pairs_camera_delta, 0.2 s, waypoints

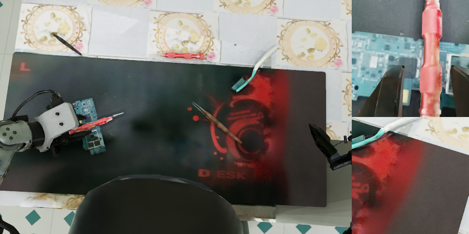R 279 6 605, -30 -65 70, 95 -30 13, 82. L -194 19 736, 62 -12 77, 37 92 -16, 27. Camera 750, 0 -17 -99

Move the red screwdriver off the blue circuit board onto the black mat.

L: position x=+3 y=+2 z=+0 rotation rx=-0.4 ry=+0.0 rz=+0.7 grip=-27
